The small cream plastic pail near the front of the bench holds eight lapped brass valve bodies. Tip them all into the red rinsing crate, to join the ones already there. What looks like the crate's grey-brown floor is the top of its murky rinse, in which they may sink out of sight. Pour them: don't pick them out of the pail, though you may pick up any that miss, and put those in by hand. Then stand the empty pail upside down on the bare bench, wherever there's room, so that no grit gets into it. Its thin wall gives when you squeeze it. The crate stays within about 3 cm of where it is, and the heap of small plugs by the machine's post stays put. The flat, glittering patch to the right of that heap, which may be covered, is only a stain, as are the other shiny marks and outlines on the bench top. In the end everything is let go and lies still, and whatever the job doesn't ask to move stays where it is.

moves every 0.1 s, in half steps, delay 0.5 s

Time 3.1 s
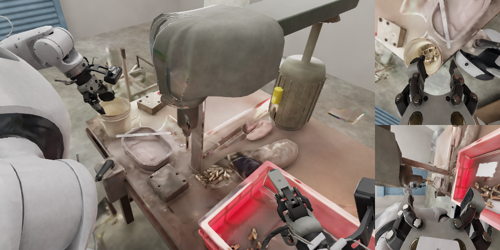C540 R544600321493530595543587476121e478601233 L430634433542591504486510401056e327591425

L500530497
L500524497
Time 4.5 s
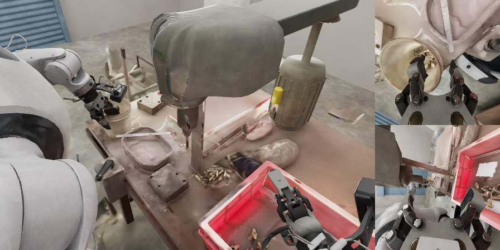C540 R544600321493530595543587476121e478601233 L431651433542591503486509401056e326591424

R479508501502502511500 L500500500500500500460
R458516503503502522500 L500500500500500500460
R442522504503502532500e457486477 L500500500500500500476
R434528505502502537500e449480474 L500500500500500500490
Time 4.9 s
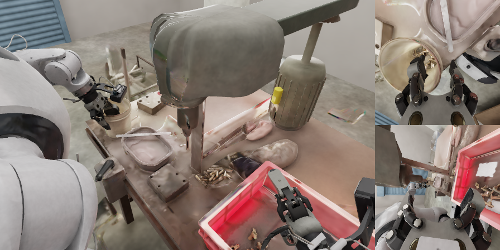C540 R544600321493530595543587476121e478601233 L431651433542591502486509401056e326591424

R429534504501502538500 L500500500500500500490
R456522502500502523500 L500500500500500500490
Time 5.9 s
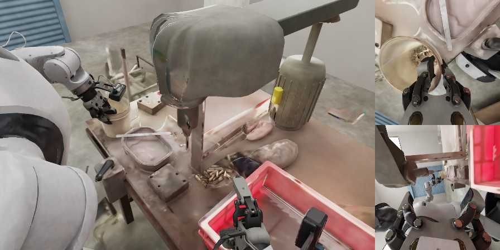C540 R522608323485521597500598479121e461599228 L430649433541591502486508401011e326590425

R451518505502502527500e466478492 L534438478
R452520504501502526500 L542444474498504499490
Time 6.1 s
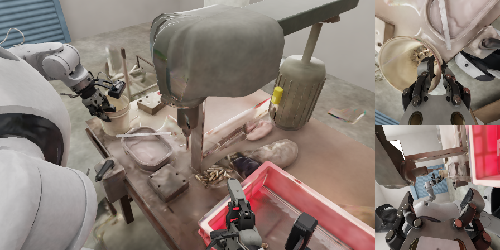C540 R518609323484520597492597479121e459597227 L430645432540591501486507401011e326589426

R453518502501502526500 L551448463e564512531
R452518504502502527500 L557450461496502495490e567500534
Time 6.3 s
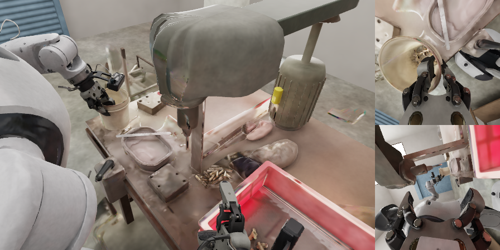C540 R513611324482517597482596480121e455597227 L431638432541591502487508401011e327587427

R469512501502502517500 L534466478
R466512502501502518500 L535468474494500498491
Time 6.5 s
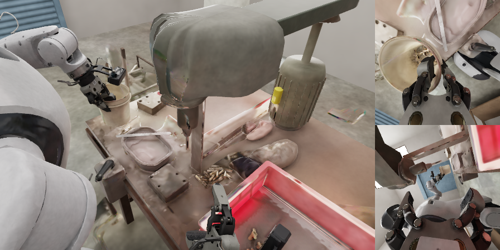C540 R508613324482515597473594481121e452595226 L433633430540591501487507401011e331587430

R456516505503502525500 L541464463490498500491
R451518505502502527500 L547460458492500497491e555470529
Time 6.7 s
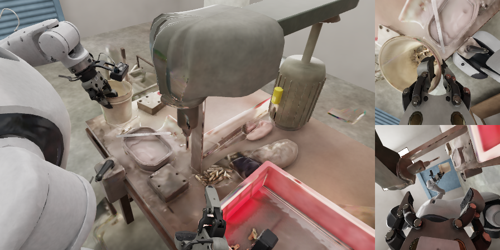C540 R504615324481513597464592481121e448594226 L437628427540592500486506401011e336589432

R450518507503502530500e474478498 L541468453487494498491
R444520508502502534500e474478498 L538476443477488497491
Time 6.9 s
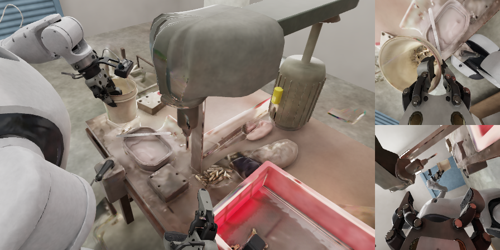C540 R500616325481511598457588482121e445593226 L442624424541591499486505401011e342589435

R457518507501500526500 L528484453481492498491
R468512519498500526500 L525488454480490497491e520484510
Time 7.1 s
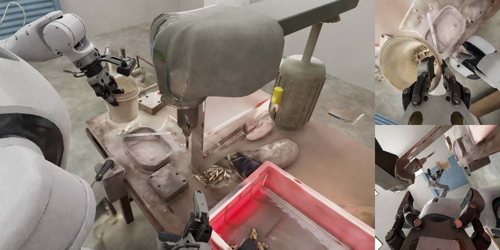C540 R496617325481509598451585483121e443592226 L445621421540591496487501401010e346588437

R470512530496498532500 L529486442471484498491e520484510
R475508523497498523500 L518490463483490500491
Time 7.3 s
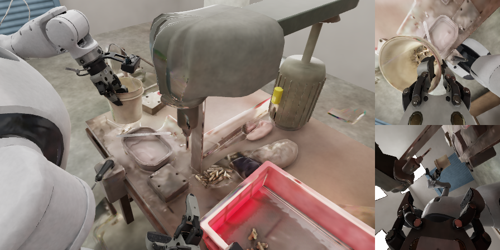C540 R492619325481506598442580484121e440591226 L449617416541591493489497401010e352587440

R481506531496496522500 L524490458481492498491
R483506545491496531500 L531488443471484498491
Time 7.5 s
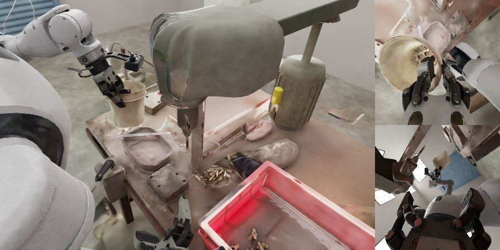C540 R486621326481503598434573484121e438589226 L452616411542590487493489401010e356587440

R487502533495496519500 L521490456480490497491e511492506
R486502535497496520500 L521490456480490497491e506490505
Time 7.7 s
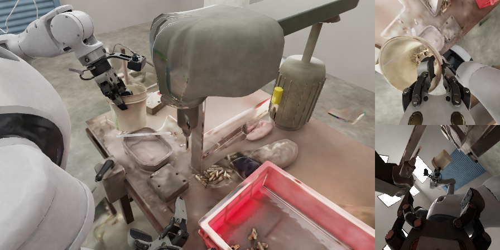C540 R484623328480503598426566483121e437589226 L455614405543588481498480402010e358586441

R483508545493494532500 L527490448471484498491
R479506554492494537500 L530490430465484496491
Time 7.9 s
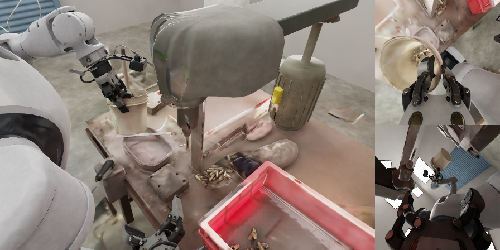C540 R482624330480503598421558482121e438589226 L457614401544587477502473404010e360586441

R483504550493494532500e550518500 L526492437468484499491
R487500533498496519500e557496488 L515492456481492498491
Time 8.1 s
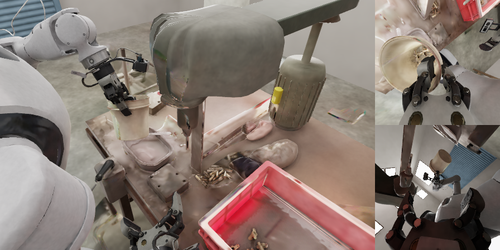C540 R480625334478504597416549479121e439591226 L460613395546584470507464407010e362588441

R483506525495494516500 L513492462482494497491
R486508525494496518500 L515492464482492497491
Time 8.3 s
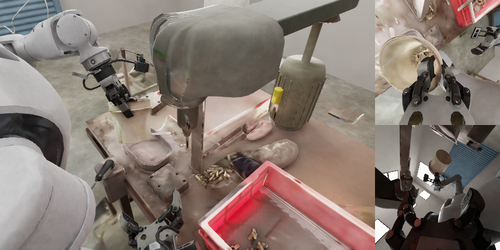C540 R479626337477504597411540477121e441594227 L462612391548581466512456411010e363588441

R491504526496496515500e551498496 L512494461484494498491
R493502522498496513500e562488492 L511492468487494498491
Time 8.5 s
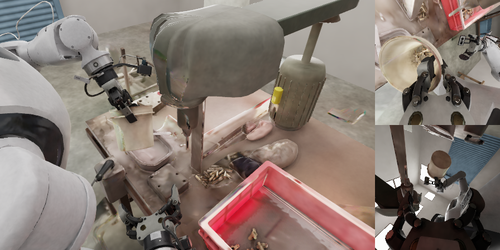C540 R477627343475504597407527475121e444597228 L465611385551576460517446418010e365592439

R488506513496494509500 L509492479490496497491
R490504513497498508500 L506492482491498498491e502506497
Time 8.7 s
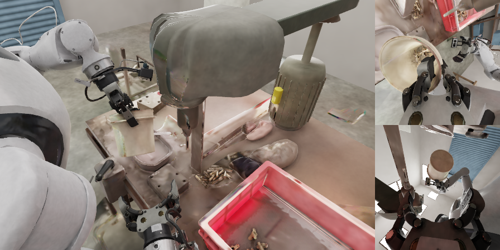C540 R476627346473503596406520473121e449597227 L467611381552573457520440422010e366595438

R495502514498498509500e534494498 L506494482491498498491e502504497
R495500514498498509500e543490500 L505496484494498498491
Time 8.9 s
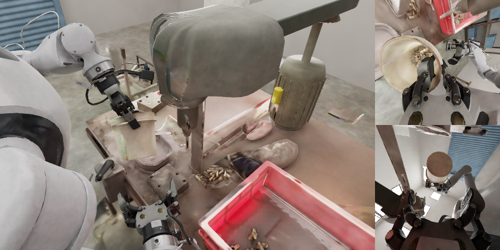C540 R476627348472503596405513472121e452598227 L468611378554571454522436427010e367598436

R492506511497496508500 L505496484493498500491
R492504511497498508500 L505494481493498500491
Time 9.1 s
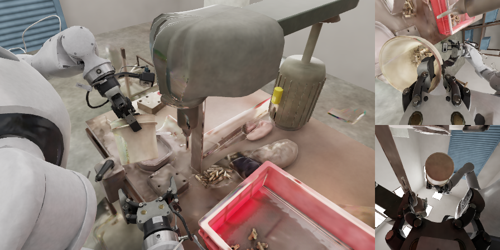C540 R475628350471503596405509471121e457597227 L469611376555568453524433430010e368600434

R496502512498498506500 L505494484494498498491
R497500508e520496500 L503494490
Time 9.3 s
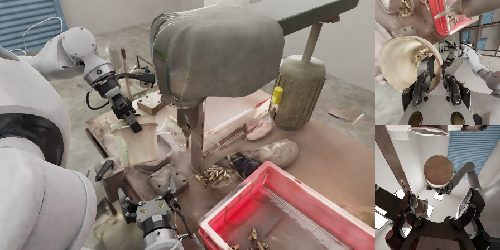C540 R474628351471503596405505470121e459597227 L470610374556567451524430433010e368601434

Re516494499 L500494493
L501492496
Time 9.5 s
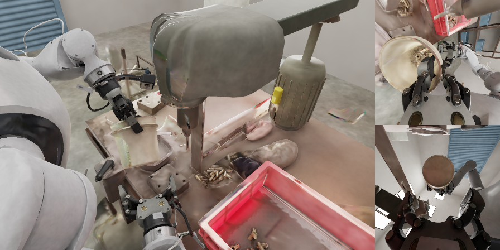C540 R474628352470503595405502470121e463596226 L470610373557566451525429434010e368602433

L501492496
L501494496
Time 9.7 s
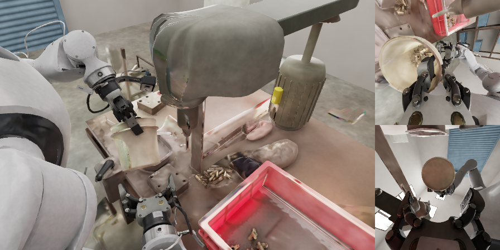C540 R473629353469503595405499469121e464596227 L471610372557565450526427436010e368603432

L501496496
L500496497
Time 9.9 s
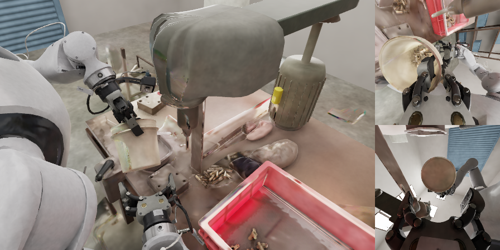C540 R473628354469503595405498469121e466596227 L471611372558564449526427437010e368604432

hold
hold
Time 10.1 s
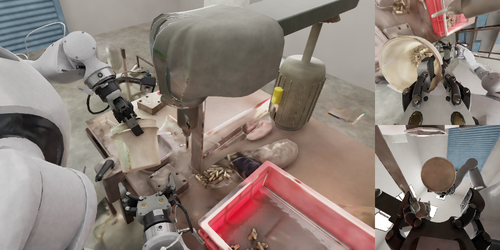C540 R473628354469503595405498469121e466596227 L471610372558564449526427437010e368604432

hold
hold
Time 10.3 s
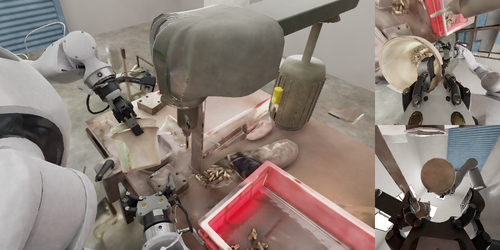C540 R473628354469503595405498469121e466596227 L471610371558564449526427437010e368604432

R498498513
R494498528
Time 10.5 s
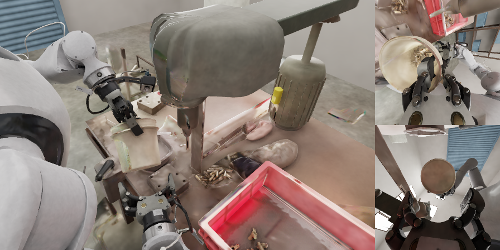C540 R473628354468503595405498469121e466596227 L471610371558564449525427437010e368604432

R489494542500502500500
R487494543
R487492538
R490492533
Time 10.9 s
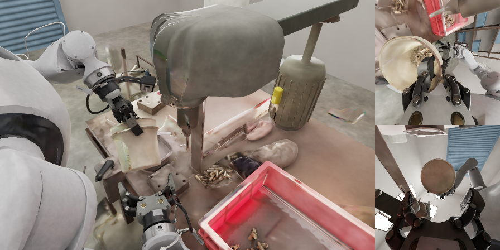C540 R473629354469503595405498469121e466596227 L471610371558564449525427437010e368604432

R493492522
R494492518
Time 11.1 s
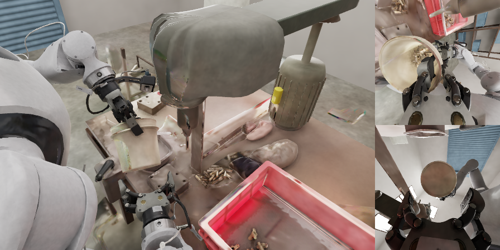C540 R472629358469505595405498469121e467598228 L471610371558564449525427437010e368604432

R495496516
R496494515
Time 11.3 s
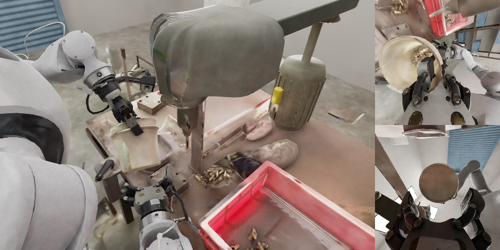C540 R471629362469505595405498470121e468601230 L471610371558564449525427437010e368604432

R498496513
R496498515
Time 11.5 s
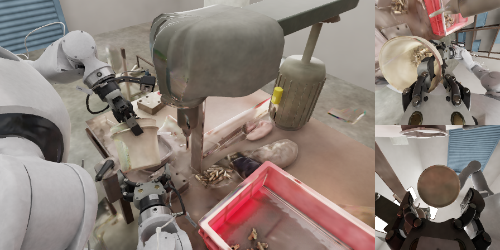C540 R470629364469505595405498470121e468604232 L471610371558564449525427437010e368604432

R496498515
R499498512
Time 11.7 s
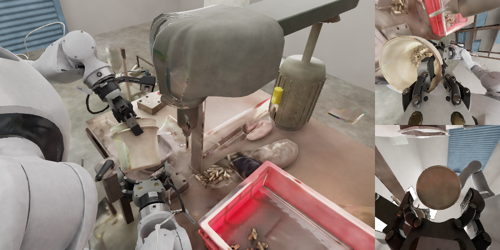C540 R469629366469505595405498469121e468605233 L471610371558564449525427437010e368604432

R500498507
R502498504
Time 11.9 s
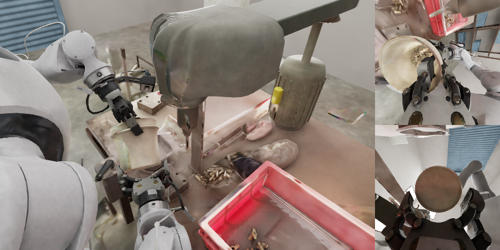C540 R469629367469504595405498469121e469606234 L471610371558564449525427437010e368604432

hold
hold
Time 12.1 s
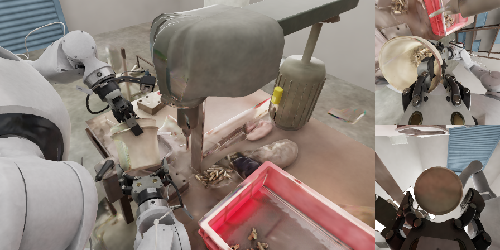C540 R468629368469504595405498469121e469607234 L471610371558564449525427437010e368604432

hold
hold
